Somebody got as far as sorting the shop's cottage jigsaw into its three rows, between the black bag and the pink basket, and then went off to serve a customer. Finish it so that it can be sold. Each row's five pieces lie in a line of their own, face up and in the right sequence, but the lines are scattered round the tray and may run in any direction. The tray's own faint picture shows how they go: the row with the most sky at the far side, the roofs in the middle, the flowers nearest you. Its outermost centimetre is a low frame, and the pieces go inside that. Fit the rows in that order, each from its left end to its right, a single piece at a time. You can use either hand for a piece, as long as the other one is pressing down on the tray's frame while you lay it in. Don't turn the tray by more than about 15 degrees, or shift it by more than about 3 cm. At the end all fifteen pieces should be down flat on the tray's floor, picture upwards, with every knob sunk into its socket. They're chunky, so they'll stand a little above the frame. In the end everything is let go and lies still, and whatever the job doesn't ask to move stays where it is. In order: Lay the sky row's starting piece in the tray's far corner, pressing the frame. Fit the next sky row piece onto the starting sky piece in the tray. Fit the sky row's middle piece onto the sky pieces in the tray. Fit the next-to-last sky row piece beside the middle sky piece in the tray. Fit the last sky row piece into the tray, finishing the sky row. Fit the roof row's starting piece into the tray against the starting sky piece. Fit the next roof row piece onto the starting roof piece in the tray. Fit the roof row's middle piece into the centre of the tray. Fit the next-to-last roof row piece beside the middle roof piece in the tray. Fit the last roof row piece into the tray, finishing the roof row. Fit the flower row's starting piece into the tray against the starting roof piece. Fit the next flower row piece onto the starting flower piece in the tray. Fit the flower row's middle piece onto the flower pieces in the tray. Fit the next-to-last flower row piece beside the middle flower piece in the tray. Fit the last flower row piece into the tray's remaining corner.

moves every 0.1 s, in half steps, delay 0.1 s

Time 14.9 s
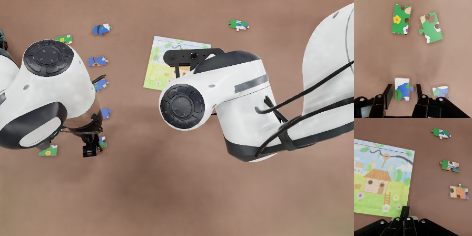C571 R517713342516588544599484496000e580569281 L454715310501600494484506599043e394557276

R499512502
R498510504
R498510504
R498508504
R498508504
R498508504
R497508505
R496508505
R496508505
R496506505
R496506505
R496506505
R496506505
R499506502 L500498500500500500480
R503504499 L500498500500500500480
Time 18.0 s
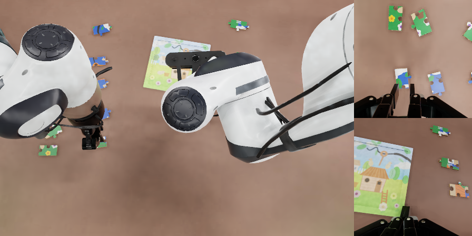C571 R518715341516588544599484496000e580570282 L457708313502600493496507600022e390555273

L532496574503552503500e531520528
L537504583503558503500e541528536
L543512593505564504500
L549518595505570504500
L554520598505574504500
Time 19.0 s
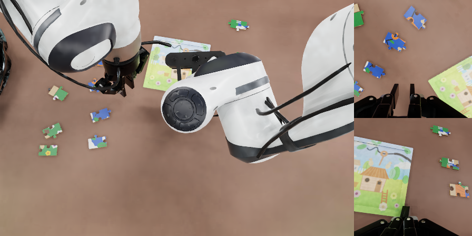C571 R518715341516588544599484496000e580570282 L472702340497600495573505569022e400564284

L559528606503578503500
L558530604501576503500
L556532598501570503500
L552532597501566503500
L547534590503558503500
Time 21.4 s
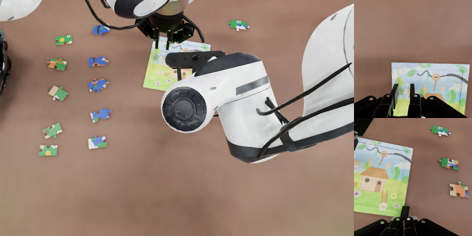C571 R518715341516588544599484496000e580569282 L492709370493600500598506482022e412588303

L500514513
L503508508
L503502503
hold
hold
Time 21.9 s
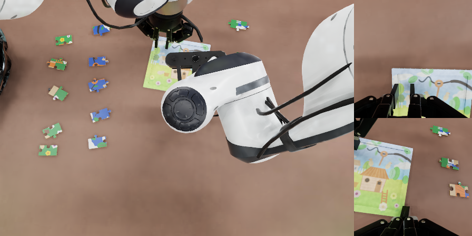C571 R518715341516588544599484496000e580569282 L492711372493600500598507482022e412591305

hold
hold
hold
R500492500
R500486500
R501476498
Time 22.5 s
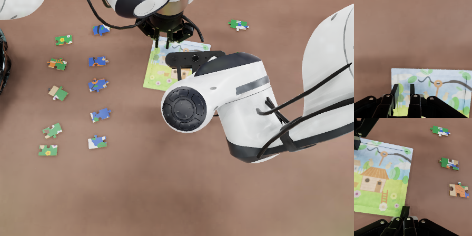C571 R518714341516588545599484496000e580569281 L492711372493600501598507482022e412591305

R501468498
R502468496
R504470495
R505482494495500496500
R505490494494500495500
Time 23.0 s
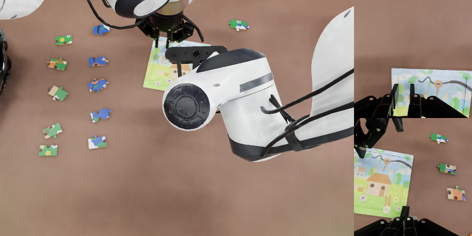C571 R517709342514588546599486496000e582567280 L492711372493600501598507483022e412591305

R502502496494500495500
R498508499494502495500
R498510499495502496500
R497514501495502496500
R495518502495500496500
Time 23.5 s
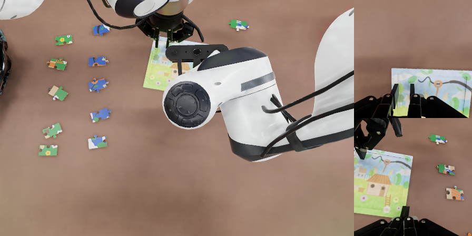C571 R517709342515588546599486496000e582566279 L492711372493600501598507483022e412591305

R495518502495500496500
R495516502495500496500
R494516504495500496500
R494514504495500496500
R494514504495500496500
R494514504495500496500
R494514504495500496500
R494514504495500496500
R492514503495502496500
R491510505
R491508505
R494504504
R497502503
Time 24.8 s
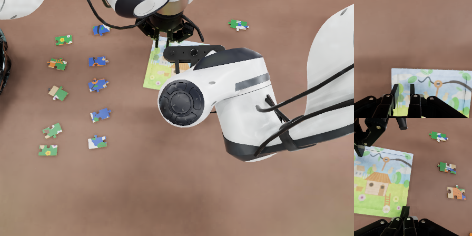C571 R517710342516588544599484495000e581568280 L492711372493600501598507483022e412591305

hold
hold
hold
hold
hold
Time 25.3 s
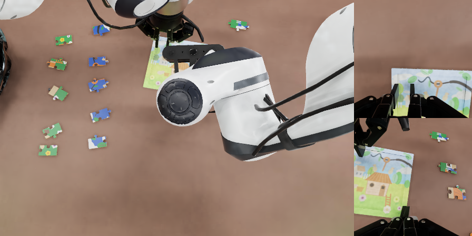C571 R517710342517588544599484495000e581568281 L492711372493600501598507483022e412591305

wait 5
R500504500
R500510500
R500514500
R500516500
R497514501
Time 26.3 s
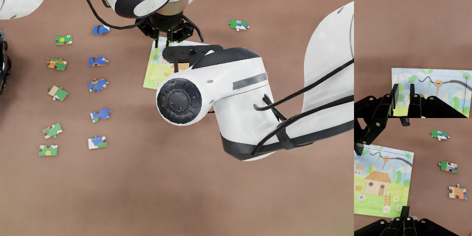C571 R517712342517589543598483495000e581569281 L492711372493600501598507483022e412590305

R497510503
R497506503
R497504503
R497504503
R497504503
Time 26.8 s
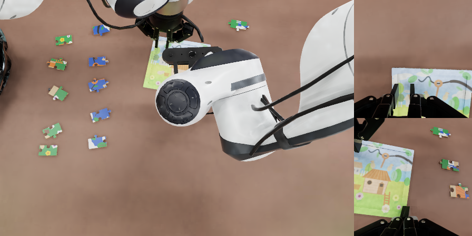C571 R517713342518589543598483495000e580570282 L492711372493600501598507483022e412590305

R497506503
R498506504
R498506504
R498504504
R498504504
R498504504
R498504504
R498502504
R498502504
R497502503
R497502503
R498502504
R497500503
R497500503
R498500504
R498500504
R497500503
R497500503
R497500503
R499496502502500501500
R500490500500500500500
R498484504502500501500
R495480506503498503500
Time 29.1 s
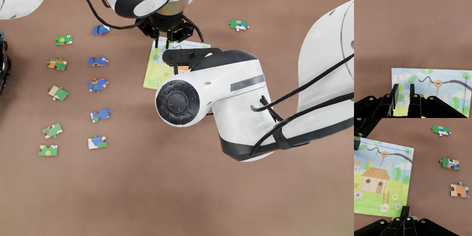C571 R517714342518589542598482495000e580570282 L492711372493600501598507483022e412590305

R496480505
R499482502
R502486501
R503490499
R503490499
R503490499
R503490499
R503490499
R503490499
R503492499
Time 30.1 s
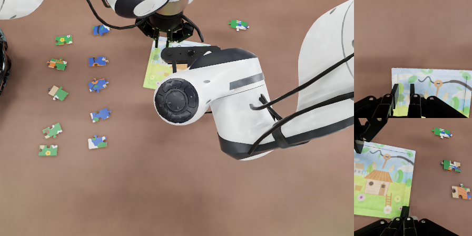C571 R516713342517589543598483495000e580570282 L492711372493600501598507483022e412590305

R505494498
R506498496
R507500494
R506500496
R506500496
R506500496
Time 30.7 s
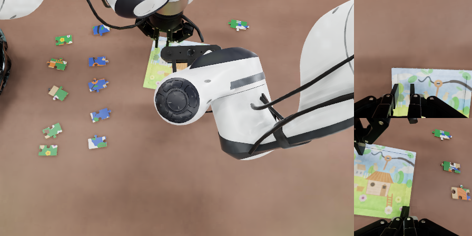C571 R516712343517589543599484496000e580570282 L492711372493600501598507483022e412590305

R505498498
R505498498
R504500500
R504500500
R504500500
R504500500
R504500500
R504500500
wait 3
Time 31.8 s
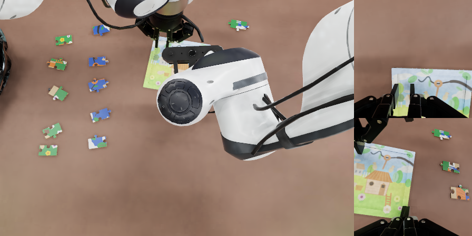C571 R517712342516589543599484496000e580569282 L492711372493600501598507483022e412590305

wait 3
R498502499
R498506499
R498506499
R498508499
R498508499
R498508499
R498508499
R498508499
R497510501
R497512501
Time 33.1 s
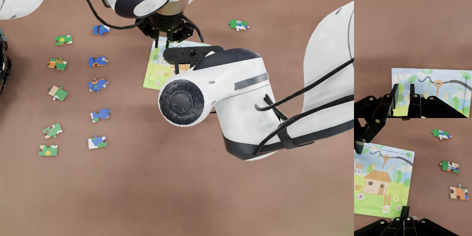C571 R517713342516589544599484496000e581569282 L492711372493600501598507483022e412590305

R497512501
R496512498
R496512498
R496510498
R496510498
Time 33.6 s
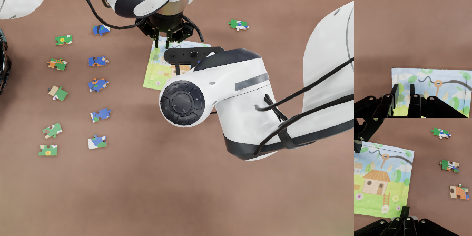C571 R517713342516589544599484496000e580569282 L492711372493600501598507483022e412590305

R498510499
R498508499
R496508498
R496506500
R496506500
R496506500
R496506500
R496506500
R496506500
R496506500
R495504502
R494502504
R494500504
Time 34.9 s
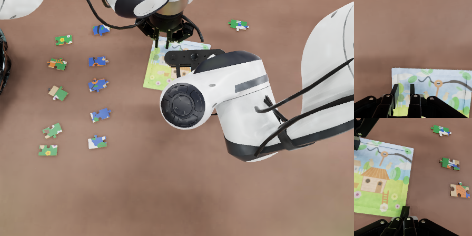C571 R518715342516589543599484496000e580570282 L492711372493600501598507483022e412590305

R494500504
R494502504
R496502505
R497504503
R497504503
R497504503
R497504503
R497504503
R497504503
R497504503
R497504503
R497504503
R497504501
R497504501
R498504499
R498504499
R498504499
R498504499
R501504498
R501504498
R501504498
R501504498 L500492500498500499520
R503504497 L500486500498500499520
R503504497 L500476500498500499519
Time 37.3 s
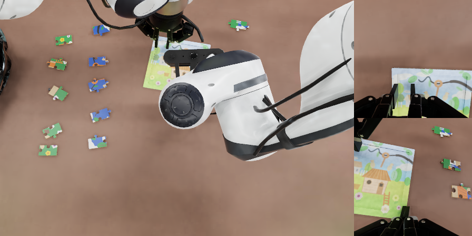C571 R517715342516588544599484496000e580570282 L492711372493600501598507483031e412590305

R503504497 L500466500498500499505
R503504497 L501460498
R503504497 L497458497
R503504497 L494464493
R503504497 L492468488497498501500
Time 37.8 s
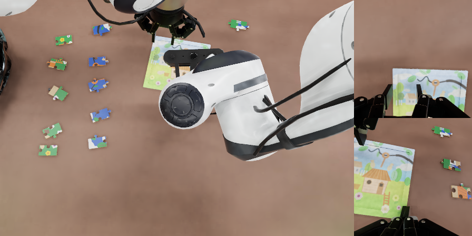C571 R517715342516588544599484496000e580570282 L492707373494600502598506483043e411589304

R503504497 L489476482496492500500
R503504497 L484480473496486500500
R503504497 L476484460496476500500
R503504497 L473484453496468500500
R503504497 L469486444496460500500
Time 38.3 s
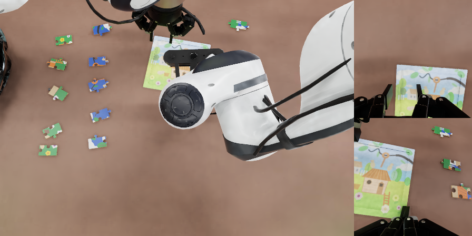C571 R517715342516588544599484496000e580570282 L491704372493600502599507489043e410586303

R503504497 L466488436496454498500
R503504497 L461490427496446498500
R503504497 L455490420496440498500
R503504497 L451490411498434499500
R503504497 L446490407499430497500
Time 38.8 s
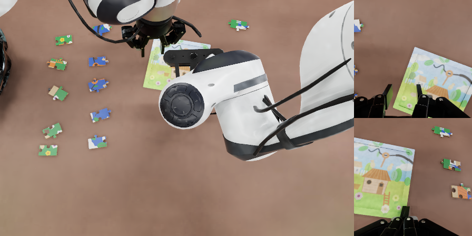C571 R517715342516588544599484496000e580570282 L485704362493600499598507520043e407578298

R503504497 L442490401499424497500
R503504497 L439492397499420497500
R503504497 L437492394499418497500
R503504497 L437492394499418497500
R503504497 L437494394497418497500
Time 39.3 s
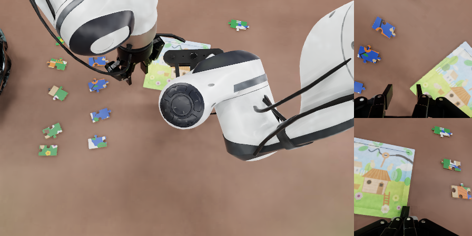C571 R517715342516588544599484496000e580570282 L475706346495600497577506564043e403569290

R503504497 L438494395497418497500
R503504497 L440494400499420497500
R503504497 L443494403499422497500
R503504497 L448494408499426497500
R503504497 L452496412499430497500
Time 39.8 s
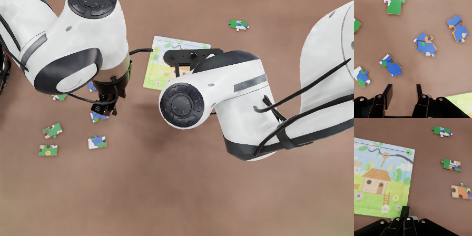C571 R517715342516588544599484496000e580570282 L465708329497600495536506593043e398561281

R503504497 L457498421499436497500
R503504497 L463498428499442497500
R503504497 L469500439499450497500
R503504497 L472500445499456497500
R503504497 L481500456497464497500
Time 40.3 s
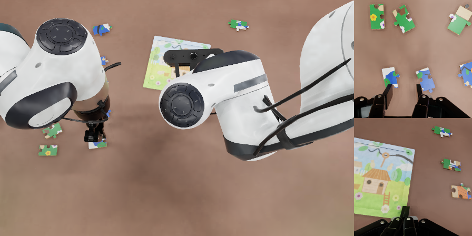C571 R517715342516588544599484496000e580570282 L457711316499600495499505600043e394557275

R503504497 L486500463497470497500
R503504497 L493498472499478497500
R503504497 L497498479499484497500
R503504497 L500494485500490496500
R503504497 L503490488499492497500
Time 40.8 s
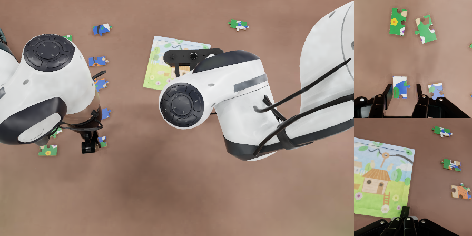C571 R517715342516588544599484496000e580570282 L453713312500600495485505599043e393556274

R503504497 L505488489499494497500
R503504497 L507488490499494497500
R503504497 L507488490
R503504497 L507488490
R503504497 L507488490
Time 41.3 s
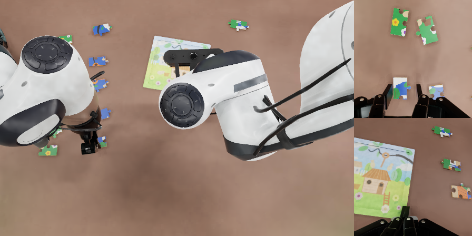C571 R517715342516588544599484496000e580570282 L453713312500600495484505599043e393556274

R503504497 L507488490
R503504497 L504488491
R503504497 L503490495
R503504497 L499494497
R503504497 L498496499
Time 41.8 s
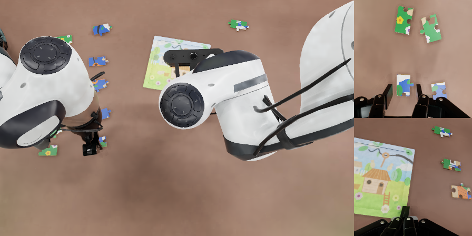C571 R517715342516588544599484496000e580570282 L454712311502600495482505598043e392556273

R503504497
R503504497
R503504497
R503502499 L498506499498502499500
R500502500 L498512499498504499500
R500500500 L498516499500506500500
L500518500500508500500
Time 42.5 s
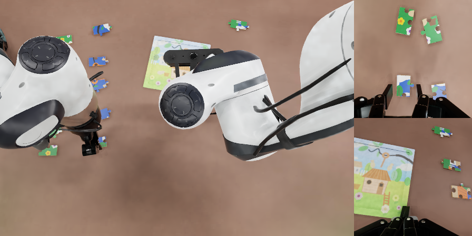C571 R517715342516588544599484496000e580570282 L454712310502600495481506598043e392556273

L502522501500508500500
L504522502500506500500
L504524502500506500500
L505524503500506500500
L505522503500506500500
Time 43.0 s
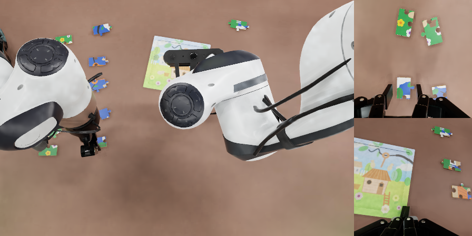C571 R517715342516588544599484496000e580570282 L453713310502600495482505598043e392556273

L505522503498506499500
L505520503498506499500
L505518503500506500500e522512504
L507518503500506500500e522512504
L507518503500506500500
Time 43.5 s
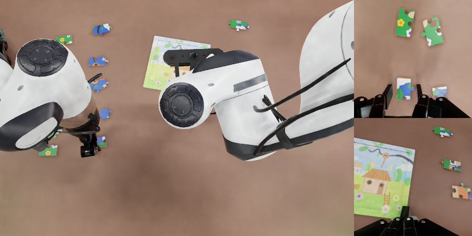C571 R517715342516588544599484496000e580570282 L453713310502600495482506598043e393556273

L505518504500506500500
L503518508499506502500
L502518510499506502500
L502518510499506502500
L503518508499506502500
L504518506499506502500
L504518506499506502500
L504518506499506502500
L503518508499506502500
L505518509499506502500
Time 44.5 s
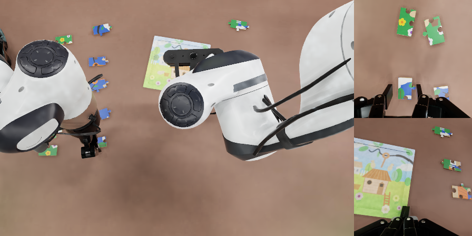C571 R517715342516588544599484496000e579570282 L453713310502600495482506598043e393556272

L505516509
L508514510
L509512509
L509512509
L509512509
L509512509
L509512509
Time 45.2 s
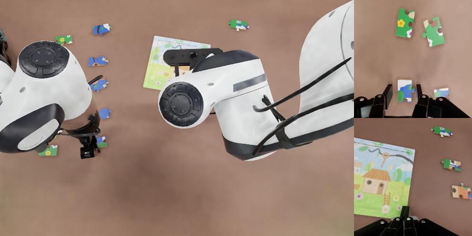C571 R517715342516589544599484496000e579570282 L453714310501600494483506598043e394557273

L507510508
L506508507
L505504504
L501500503
hold
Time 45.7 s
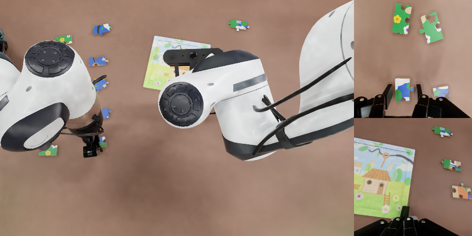C571 R517715342516589544599484496000e579570282 L454716310501600494484506599043e396558273

hold
hold
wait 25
L500500500500500500480
L500500500500500500480
L500500500500500500482
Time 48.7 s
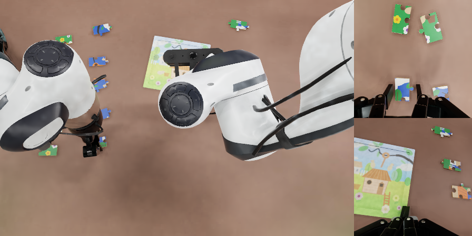C571 R517715342516589544599484496000e580570282 L454715310501600494484506599036e396557273

L500500500500500500493
L500500500500500500493
L500500500500500500493
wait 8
L500496500
L500494500
L500488500
L500484500
L499476502
L498470504499504502490
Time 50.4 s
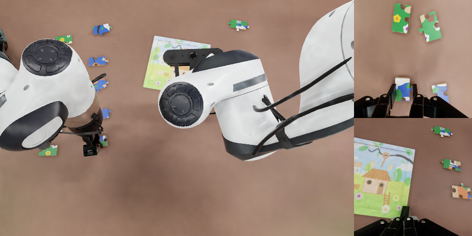C571 R517715342516589544599484496000e580570282 L455714311502600494484506599030e395557273

L500470509499510502490
L503472517501514503490
L509476528501522503490
L514480537503530503490
L523486550502538505490
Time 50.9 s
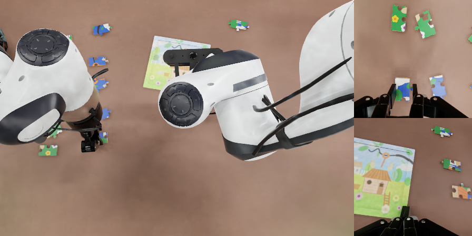C571 R517715342516589544599484496000e580570282 L456709312503600494491507599030e391555272

L530490560502544505490
L536494570502552505490
L543502579502558505490
L548512588503564508490
L555520591503570508490
